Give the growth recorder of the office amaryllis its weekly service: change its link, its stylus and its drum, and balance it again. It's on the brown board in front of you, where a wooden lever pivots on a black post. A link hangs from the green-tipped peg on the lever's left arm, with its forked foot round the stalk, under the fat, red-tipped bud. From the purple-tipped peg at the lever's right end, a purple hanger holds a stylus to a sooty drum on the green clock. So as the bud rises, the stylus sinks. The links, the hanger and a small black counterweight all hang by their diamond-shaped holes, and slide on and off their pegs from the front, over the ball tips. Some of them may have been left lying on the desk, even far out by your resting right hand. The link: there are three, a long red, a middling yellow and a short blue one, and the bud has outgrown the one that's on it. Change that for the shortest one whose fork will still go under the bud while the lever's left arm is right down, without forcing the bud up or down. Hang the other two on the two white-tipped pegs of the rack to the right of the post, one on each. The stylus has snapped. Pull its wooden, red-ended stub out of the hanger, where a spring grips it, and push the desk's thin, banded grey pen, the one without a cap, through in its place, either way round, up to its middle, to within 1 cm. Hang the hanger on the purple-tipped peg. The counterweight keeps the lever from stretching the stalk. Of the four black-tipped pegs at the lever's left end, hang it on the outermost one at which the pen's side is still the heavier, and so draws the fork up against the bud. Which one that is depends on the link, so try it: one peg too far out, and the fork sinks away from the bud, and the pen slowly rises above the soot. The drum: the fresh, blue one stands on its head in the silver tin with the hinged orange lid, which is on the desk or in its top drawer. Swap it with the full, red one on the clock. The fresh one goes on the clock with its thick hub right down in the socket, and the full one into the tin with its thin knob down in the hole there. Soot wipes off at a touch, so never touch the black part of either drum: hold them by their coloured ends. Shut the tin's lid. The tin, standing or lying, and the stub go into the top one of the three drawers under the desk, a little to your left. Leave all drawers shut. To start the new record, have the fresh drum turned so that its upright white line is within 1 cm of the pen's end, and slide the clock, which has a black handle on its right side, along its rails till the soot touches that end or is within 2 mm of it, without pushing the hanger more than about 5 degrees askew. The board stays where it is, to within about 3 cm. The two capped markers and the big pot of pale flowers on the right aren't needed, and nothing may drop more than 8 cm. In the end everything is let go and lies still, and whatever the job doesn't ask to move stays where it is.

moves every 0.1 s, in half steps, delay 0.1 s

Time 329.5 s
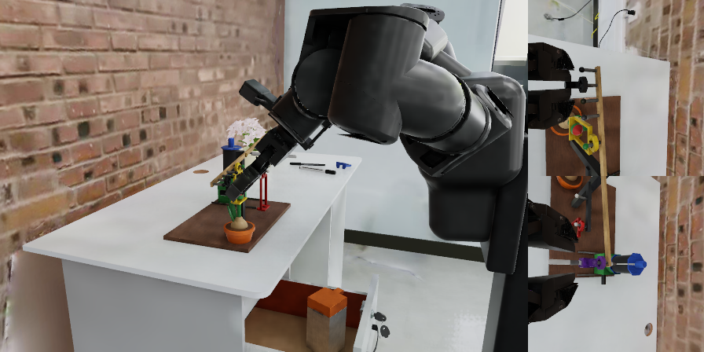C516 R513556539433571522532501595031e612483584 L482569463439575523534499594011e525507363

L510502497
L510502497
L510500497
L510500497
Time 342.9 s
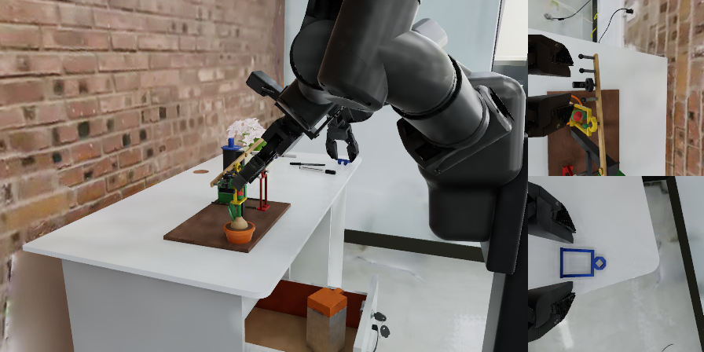C516 R580604679523592532581500442056e623523598 L484565467438576522534500594023e524499369

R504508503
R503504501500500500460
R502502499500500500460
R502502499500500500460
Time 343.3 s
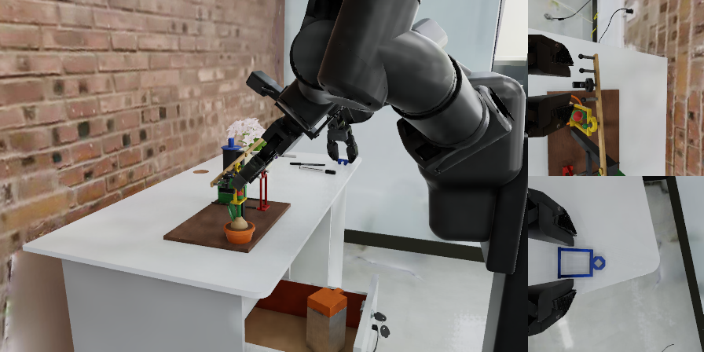C516 R580605679523592532582500442043e622523598 L484565467438576522534500594023e524499369

R500502500500500500460
R500502500498500501460
R500502500498500501460
hold
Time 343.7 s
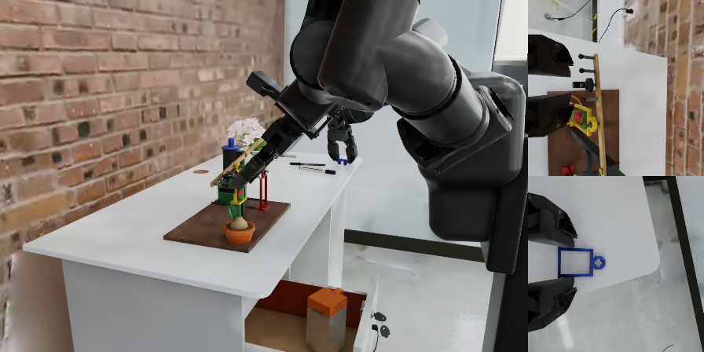C516 R580605679522592532582500442043e622523598 L484565467438576522534500594023e524499369

Re504510500
Re504510500
hold
hold
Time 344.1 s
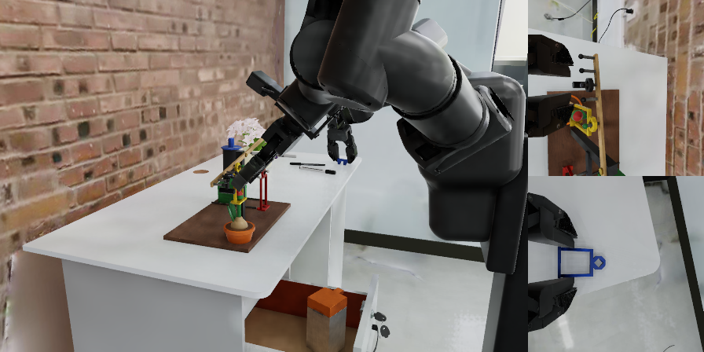C516 R580605679522592532582500442043e623524598 L484565467438576522534500594023e524499368

R504502498
R504502498
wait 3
L510502511504508500500e503510492
L533504533514528502500e513540469
L565508552524550503500e525574444
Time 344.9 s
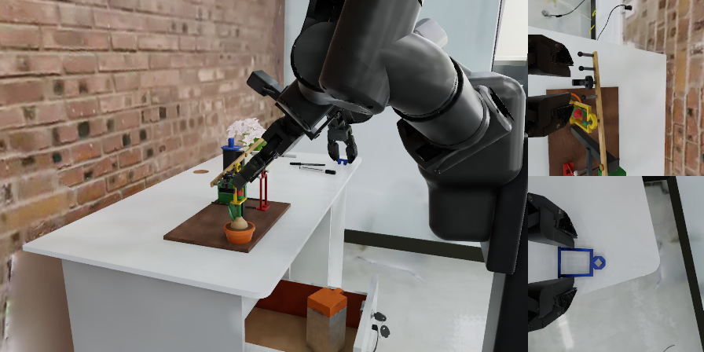C516 R580605679522592532582500442043e623524598 L487565471440574532543496590023e526504365

L591510550527560504500e542594433
L601512534523558506500e553598437
L590514517517546507500e555584449
L559512505509526504500e538554469
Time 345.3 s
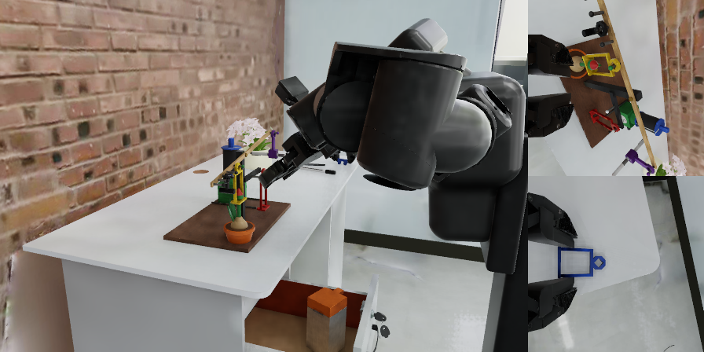C516 R580605679522592532582500442043e623524598 L505567479457563565576486564023e533519354

L525506501503510501500e517520489
L507502501
hold
hold
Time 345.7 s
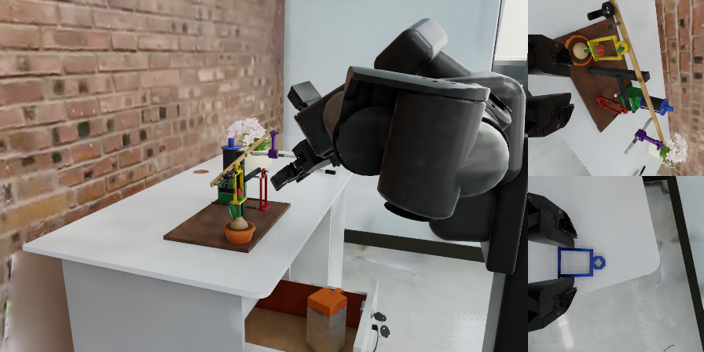C516 R580605679522592532582500442043e623524598 L508567479459562567578486561023e536523352

hold
L502500504502502499500e502502499
L499496512504504500500e500502500
L495492521509506500500e496498502
L493486531513510500500e495494503
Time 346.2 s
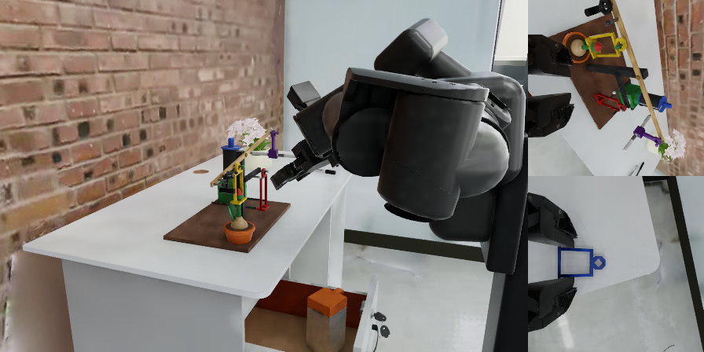C516 R580605679522592532582500442043e623524598 L508566481462559571580483557023e536523352

L492484538516514501500e492492506
L493480542517518502500e490490507
L497480542517522502500e488488508
L500480538518524504500e488486508
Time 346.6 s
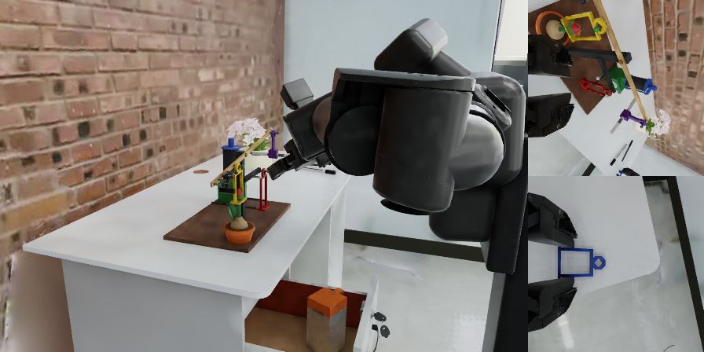C516 R580605679522592532582500442043e623524598 L508562490472549583588478543023e534522353

L502482535517526507500e488486508
L507486530515530508500e488484511
L514492522514534509500e488484511
L520500512509534509500e491484509
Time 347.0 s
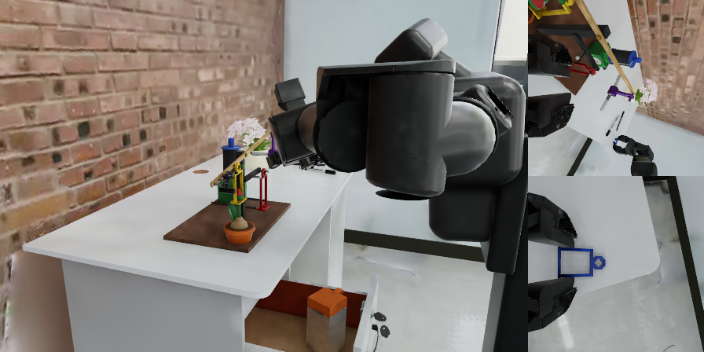C516 R580605679522592532582500442043e623524598 L511558497491536593596479518023e532519355

L524506503507534510500e491484509
L529512494505536509500e493482508
L530520484502536508500e493484508
L528522476500534509500e495484507
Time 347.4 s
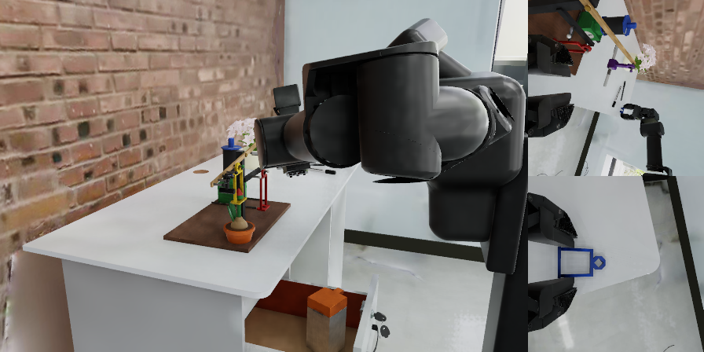C516 R580605679522592532582500442043e623524598 L518560496515532593598485490023e530515357

L526526473497530508500e497486506
L524526472495526507500e497488506
L520522474496522505500e497490504
L514516479497516504500e497492504
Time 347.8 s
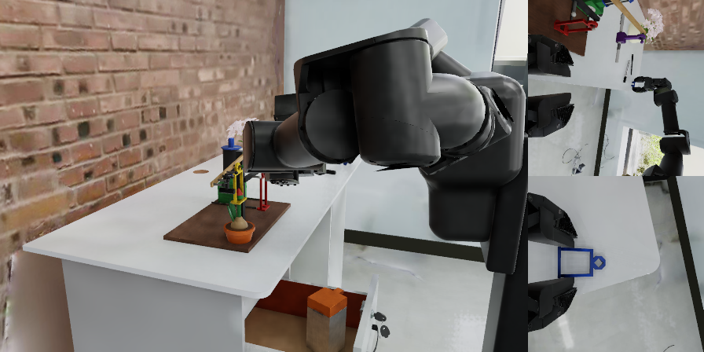C516 R580605679522592532582500442043e623524598 L523565490532536588595490470023e530513358

L507512487497508504500e499494503
L502504495e500498500
hold
hold
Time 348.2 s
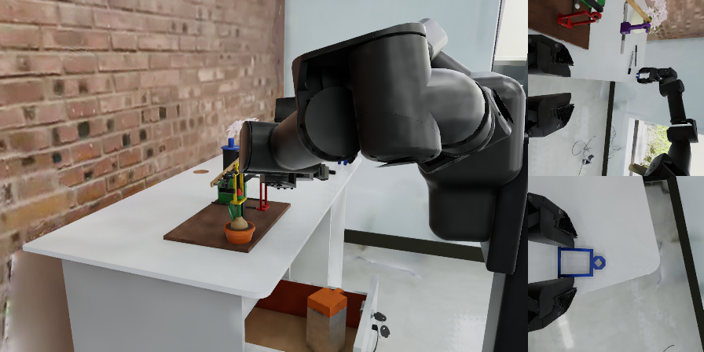C516 R580605679522592532582500442043e623524598 L524566489534537586594491467023e530512358

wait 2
R500484500e502498499
R500456500e511496499
R495442507e511496499
R486460507e502496499
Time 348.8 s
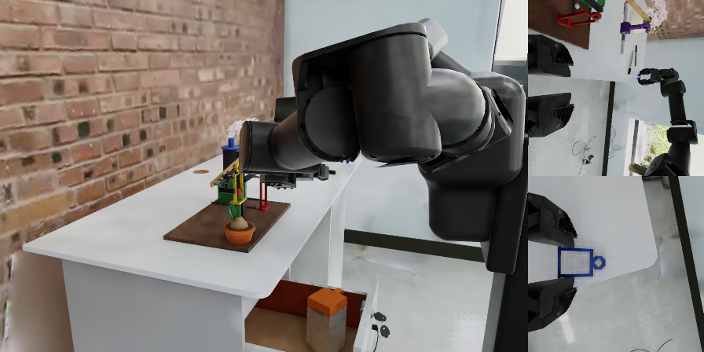C516 R582600678524592530581498442043e624524598 L524566489534537586594491467023e530512358

R488482506
R495492507
R495490507
R493490508
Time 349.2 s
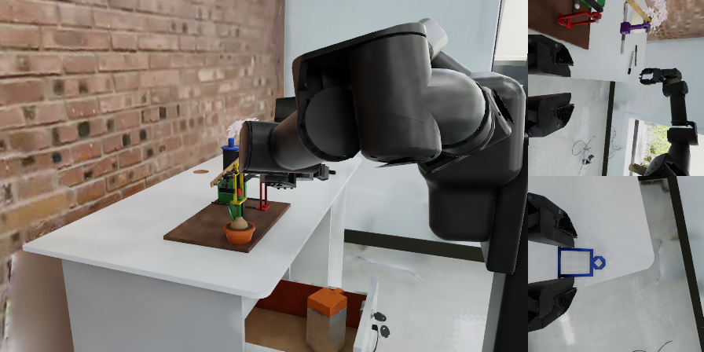C516 R581599678523592531582499442043e625524598 L524566489534537586594491467023e530512358

R493490508
R495490507
R495490507
R495490507
R493490508
R493490508
R494492505
R496494505
R496494505
R496494505
R497494506
R496494505
R497496504
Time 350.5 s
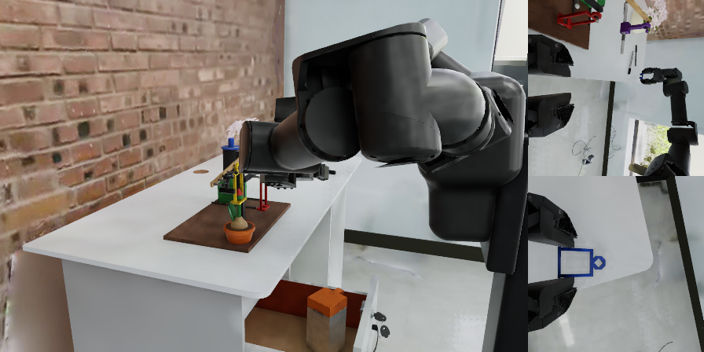C516 R580598679523592531582500442043e625524598 L524566489534537586594491467023e530512358

R499496503
R499496503
R499496503
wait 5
R499500503502500499490e500500500
R495502512507496501490e503502501
R491506522513490503490e509506500
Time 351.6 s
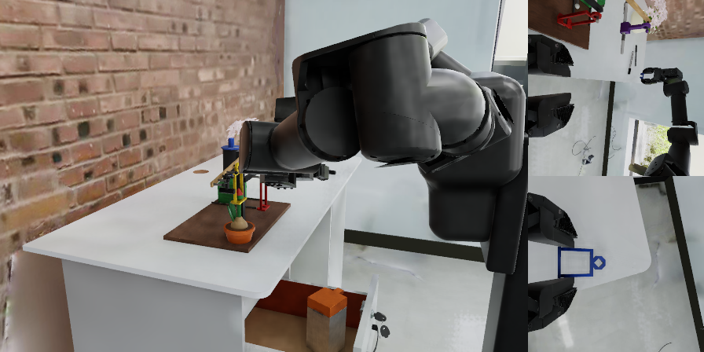C516 R580597681522591534582502443043e625524598 L524566489534537586594491467023e530512358

R486510530517484502490e514512497
R478508536522478504490e517514498
R468506539525472505490e521516496
R461504538528468506490e522516495
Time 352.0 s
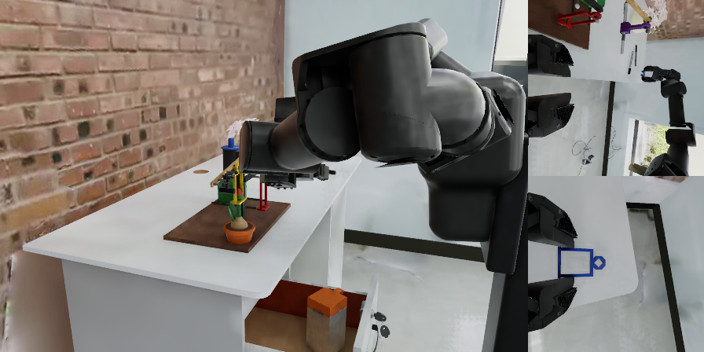C516 R575598689513584552590513458043e628527597 L524566489534537586594491467023e530512358

R450498535531464509490e527518495
R439494525531458509490e530520493
R429488514533452508490e531522491
R419484497534448509490e535524489
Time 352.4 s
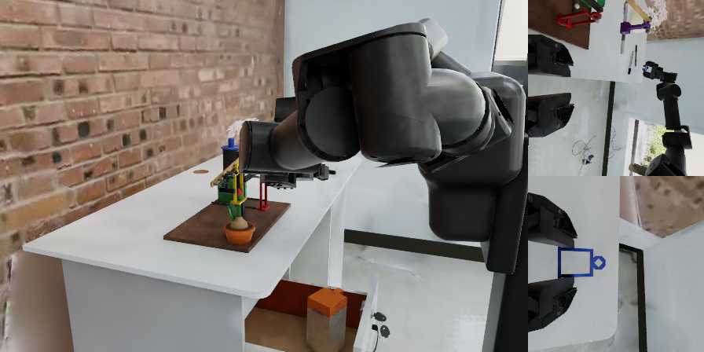C516 R563595697488568573597525492043e634531596 L524566489534537586594491467023e530512358

R414482477531444511490e537524488
R409480459530442509490e536520486
R411476440529440508490e533520485
R412480417528438506490e536520483
